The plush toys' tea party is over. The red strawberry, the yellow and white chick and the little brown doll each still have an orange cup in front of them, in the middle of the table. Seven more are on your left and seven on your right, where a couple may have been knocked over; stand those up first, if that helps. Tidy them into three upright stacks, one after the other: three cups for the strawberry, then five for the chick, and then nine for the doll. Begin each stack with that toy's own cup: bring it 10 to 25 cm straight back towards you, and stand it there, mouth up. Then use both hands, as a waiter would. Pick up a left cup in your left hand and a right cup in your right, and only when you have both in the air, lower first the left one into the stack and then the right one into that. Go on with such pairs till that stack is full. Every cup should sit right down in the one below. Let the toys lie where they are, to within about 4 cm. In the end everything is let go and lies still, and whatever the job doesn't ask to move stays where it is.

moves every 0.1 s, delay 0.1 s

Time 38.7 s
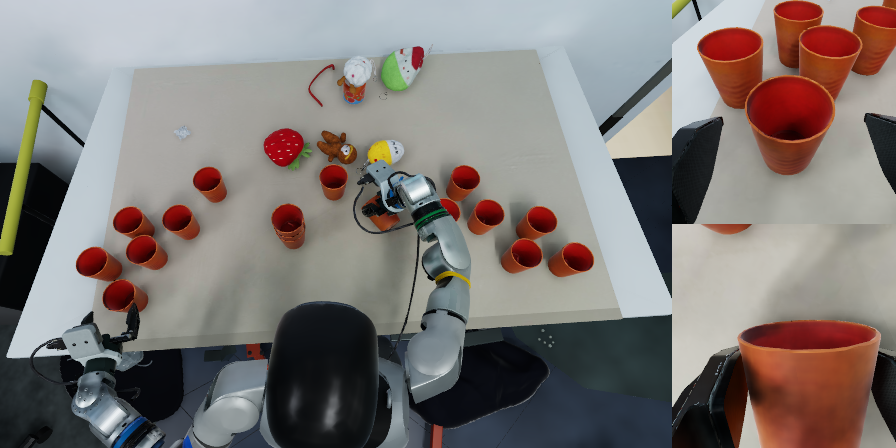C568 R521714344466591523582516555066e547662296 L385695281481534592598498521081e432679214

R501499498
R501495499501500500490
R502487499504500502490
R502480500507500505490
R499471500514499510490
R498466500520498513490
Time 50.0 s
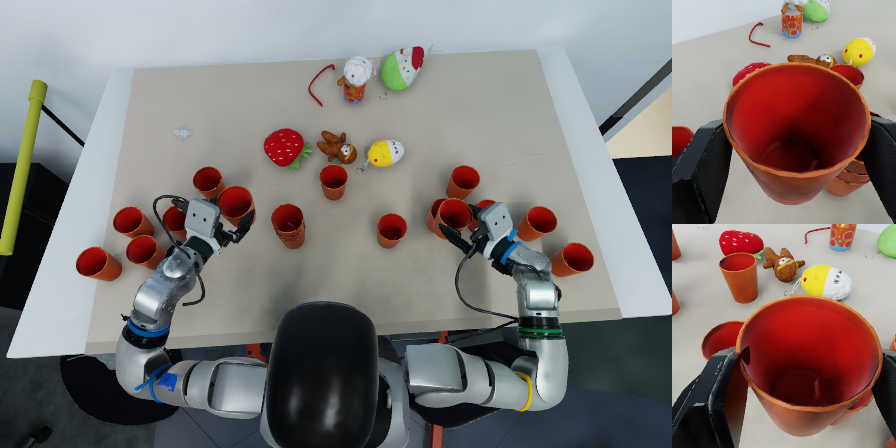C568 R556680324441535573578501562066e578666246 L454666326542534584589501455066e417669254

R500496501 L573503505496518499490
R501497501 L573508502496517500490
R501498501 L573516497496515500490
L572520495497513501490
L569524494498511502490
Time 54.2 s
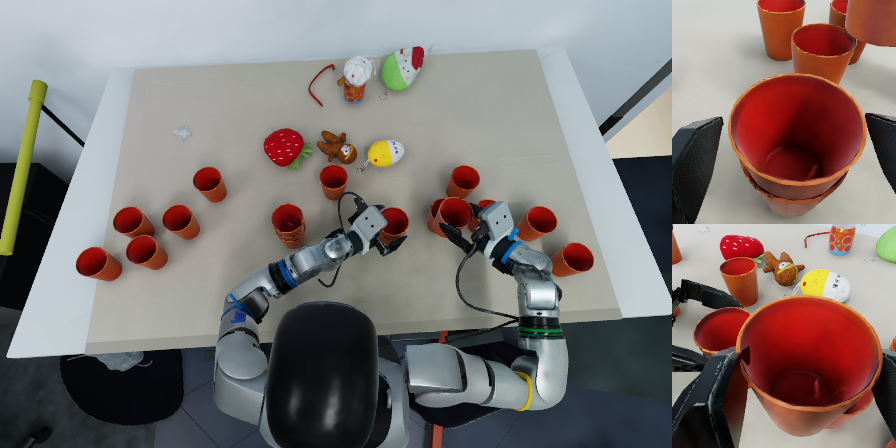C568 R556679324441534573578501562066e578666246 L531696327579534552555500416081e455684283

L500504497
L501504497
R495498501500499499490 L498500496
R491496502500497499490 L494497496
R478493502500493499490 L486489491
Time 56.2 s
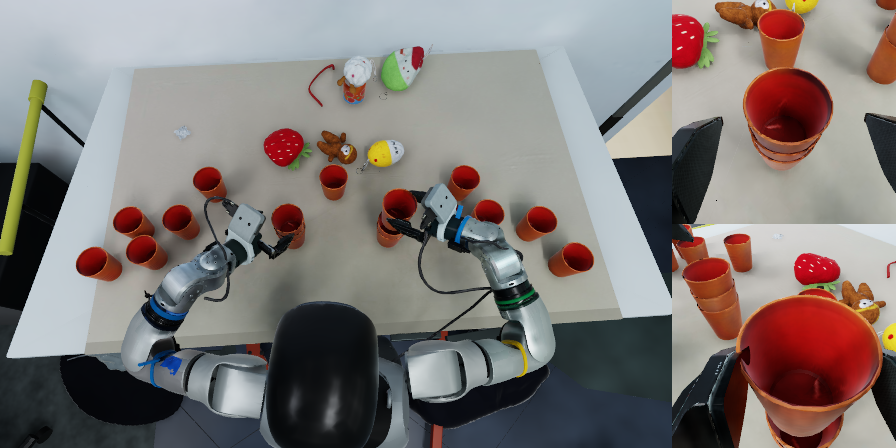C568 R527674326422534553556500583066e577666261 L466681320552552568581495442081e418669257

L435494499511487498500
L427497497510483499500
L421502493509480501500
L421505491508479502500
L421510488506477502500
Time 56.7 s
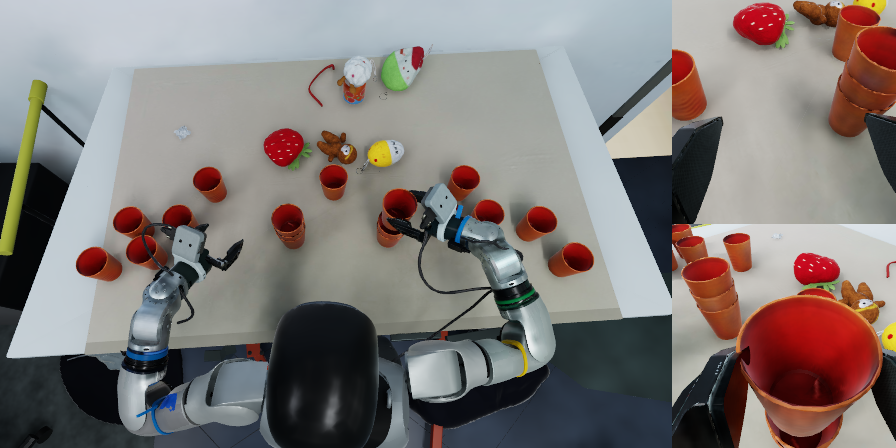C568 R527674326422534553556500583066e577665261 L441684317540543581591495458081e418674238

L422513486505476502500
L423517483504476502500
L424519482503477503500
L432518484502480503500
L439516486501482502500
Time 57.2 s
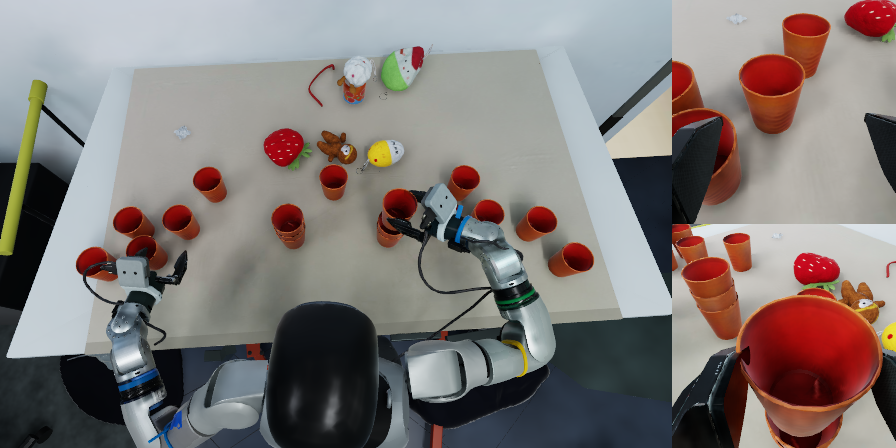C568 R527674326422534553556500583066e577665261 L406692309506536593600497495081e424679227

L456511490501487502500
L469507492500491502500
L483503494499496502500
L491501496
L495499497
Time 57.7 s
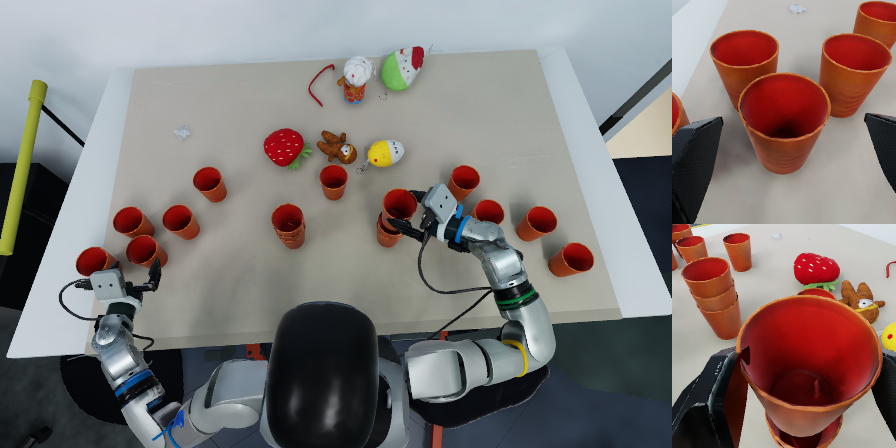C568 R527674326422534553556500583066e577665261 L392696306492535593599497510081e424681229

L496498498
L497498498
L497498498
L497498498
L498499498
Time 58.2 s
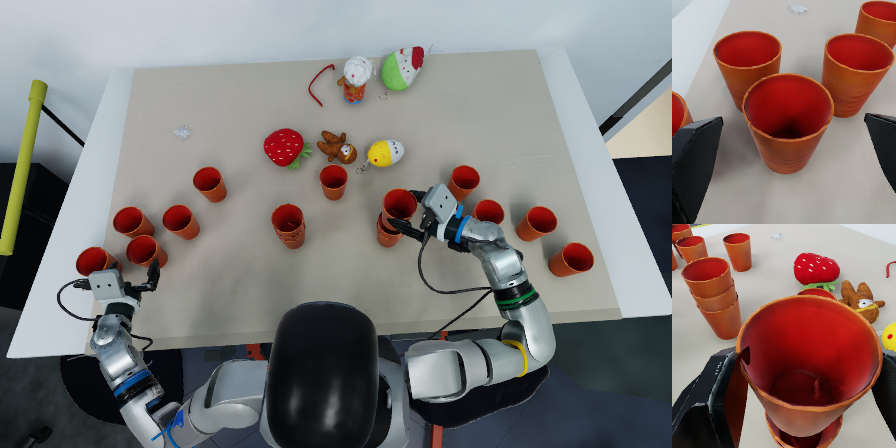C568 R527674326422534553556500583066e577665261 L392696306491535593599498510081e424681229

hold
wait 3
R500503501
R500505502501499499490
R500509503
R500512502
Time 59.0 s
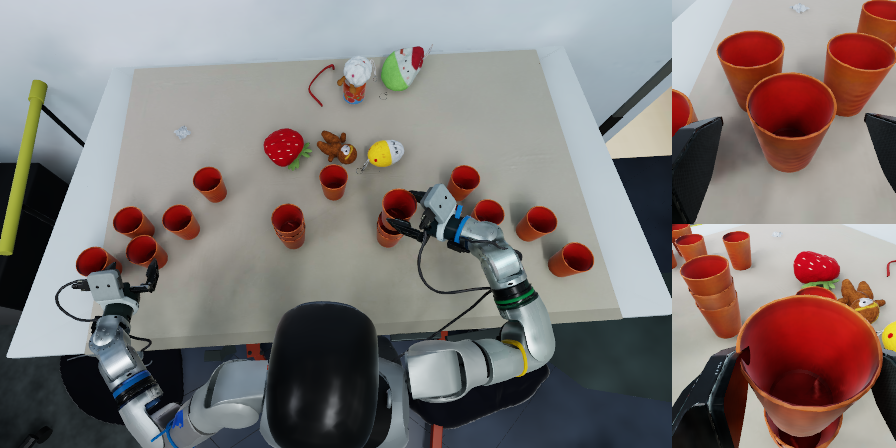C568 R527675326422534553556500583066e577666261 L391696306491535593599499510081e424680228

R500514501
R501516500
R501519500
R500523500
R500524501
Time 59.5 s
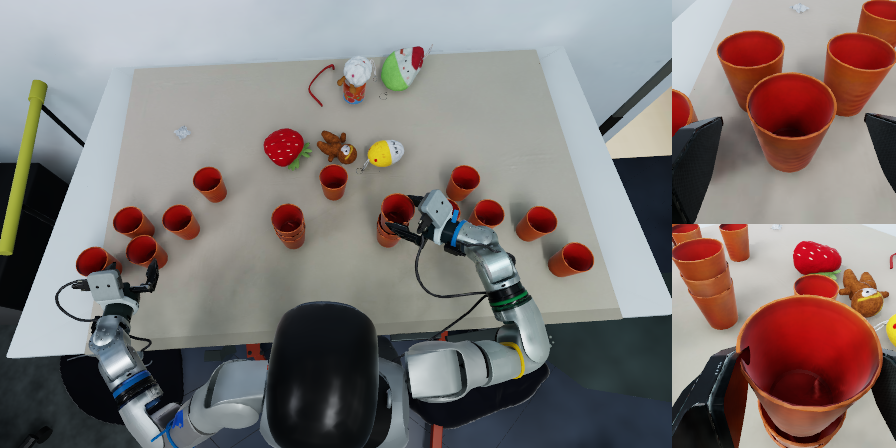C568 R527681327422534553556499583066e576669260 L391696306491535593599499510081e424680228

R500524500
R501519500
R500514499
R500507500500500500516
R499505499500500501516
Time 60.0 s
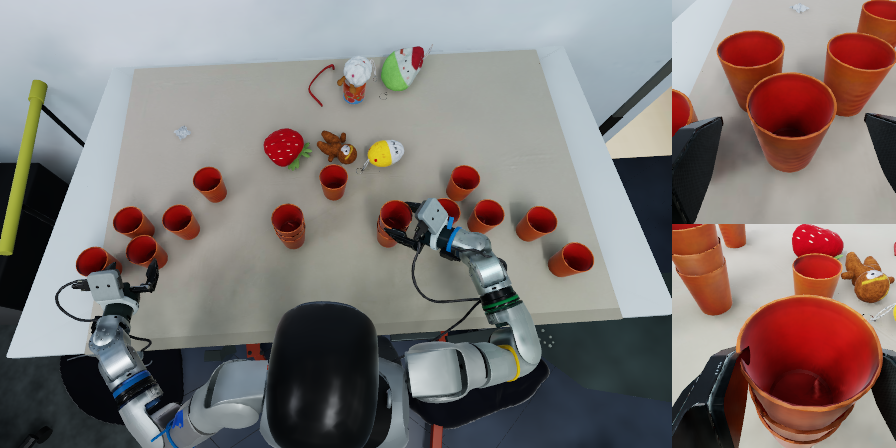C568 R527689327423534553556498583068e575673259 L391696306491535593599499510081e424680228

R499503499499500501511
R499502499
R499503499
R499502499
hold
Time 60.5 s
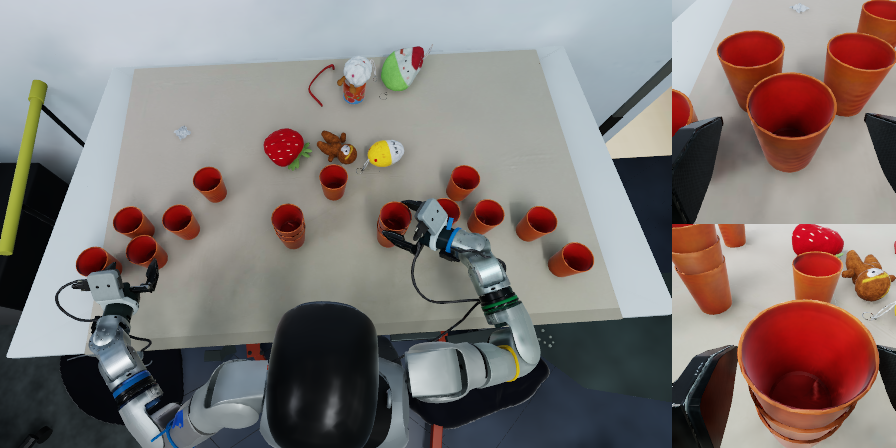C568 R527690327422534553556499583080e575673259 L391696306491535593599499510081e424680228

R502499497
R505497495
R514490491
R520483488502501500500
R533476483502503500500
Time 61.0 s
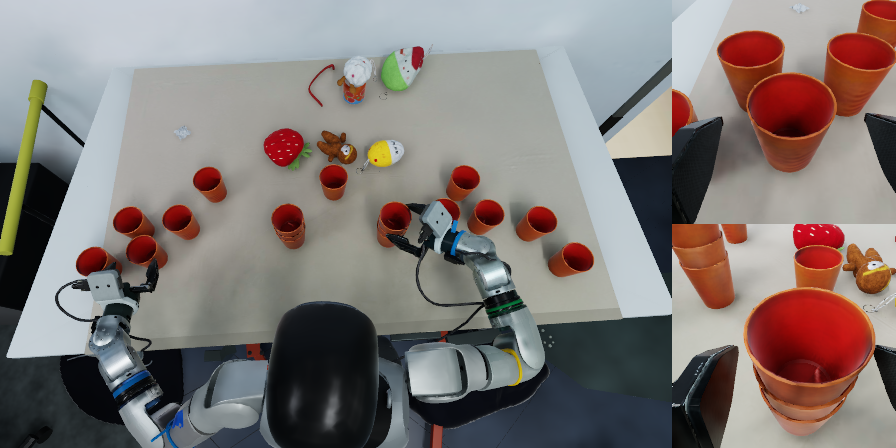C568 R531689324423536553557500582080e576671256 L391696306491535593599499510081e424680228

R542470481502505501500
R549473487503511501500
R551478495505516502500
R557492505506524502500
R562504512505529502500
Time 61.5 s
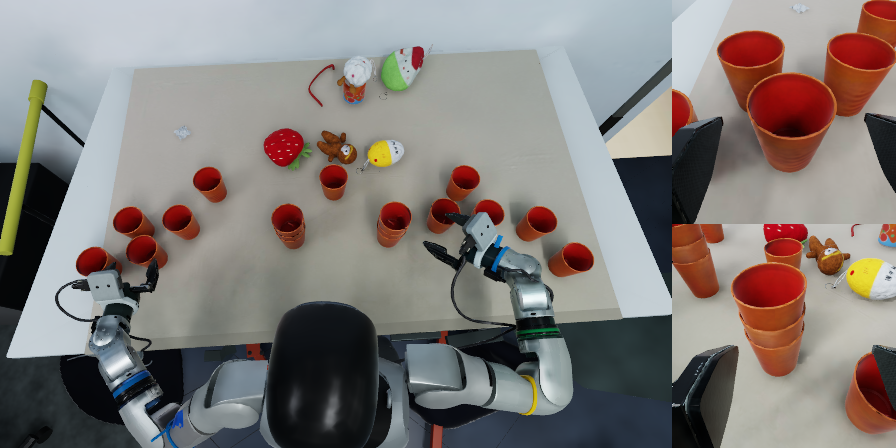C568 R550683318432535564569501573080e579664244 L391696306491535593599499510081e424680228

R567518517503534501500
R569527518501537500500
R562528515499534500500
R554526511497529499500
R539518505497520499500
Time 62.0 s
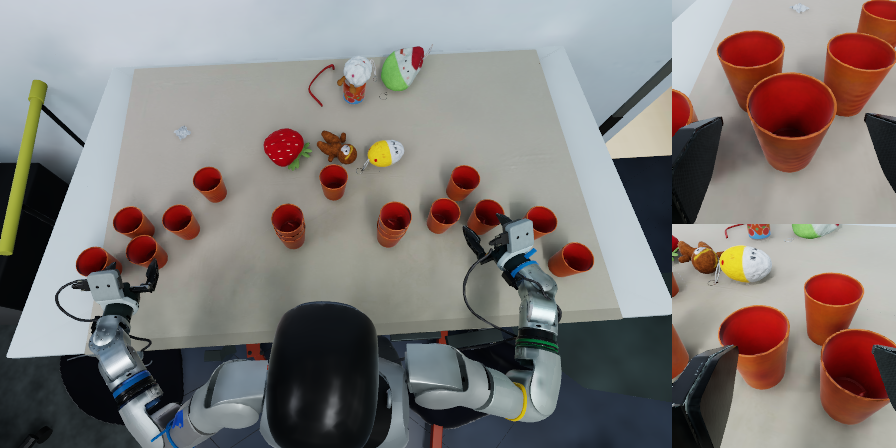C568 R577691326470531590595502531080e576671241 L391696306491535593599499510081e424680228

R528513501497514499500
R515508498498507499500
R507504499499503499500
R502502499
hold
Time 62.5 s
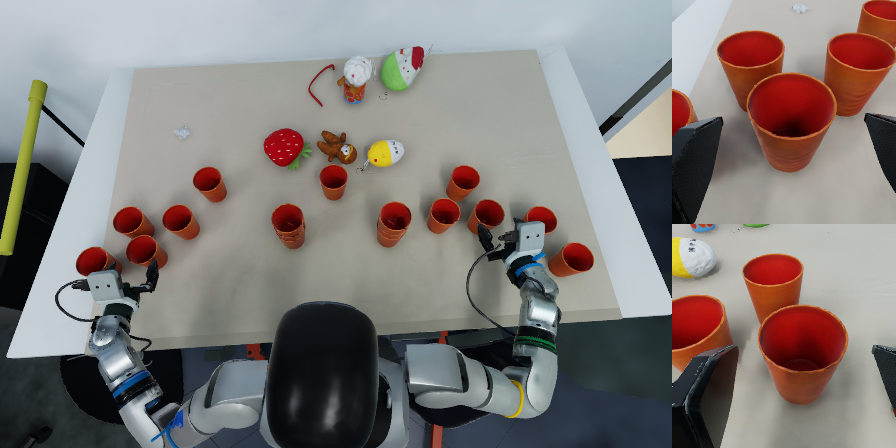C568 R586695327485534593599502515080e575673243 L391696306491535593599499510081e424681228

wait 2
R501502502 L500502503
R500504505 L500504506
R499510512 L500512512
R499516517 L500518518
R499521519 L500522520
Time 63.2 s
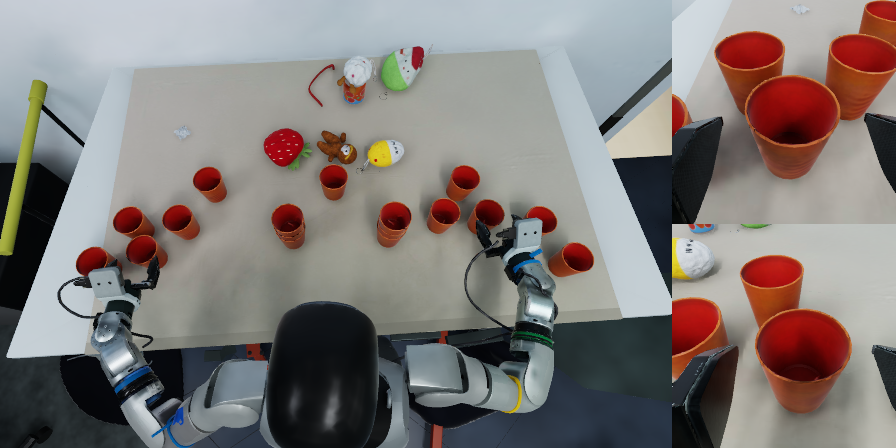C568 R585697330485533593599501515080e575674245 L391697309491534594599498510081e424681231

R499523518 L500524520
R498519513 L500520515
R499514508 L500515510
R499508503499499499474 L502508505498501501475
R499503502500499499474 L503504503499501500475
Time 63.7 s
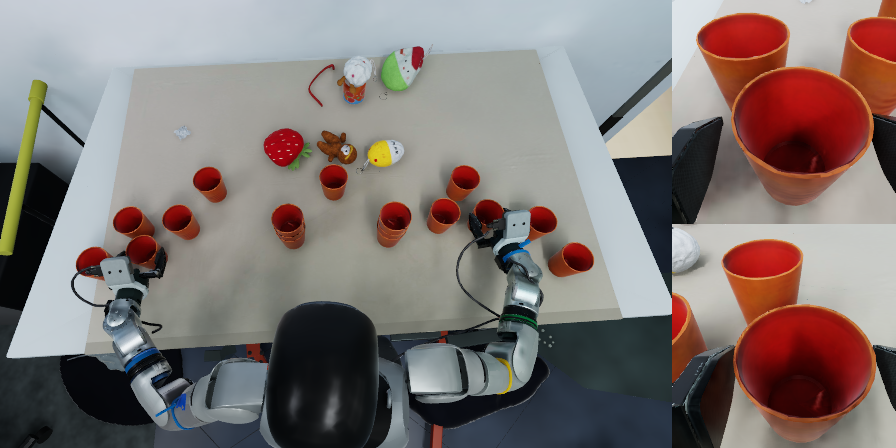C568 R585704337486534593599501514075e573678253 L390705315490535593599498511076e424684238

R499501501500499499486 L503501502500501500485
R499501501500500500489 L503501502500501500491
R498501500500500500489 L503501502500501500491
R498501500500500500489 L503501502500501500491
R497494501499498500490 L503495502
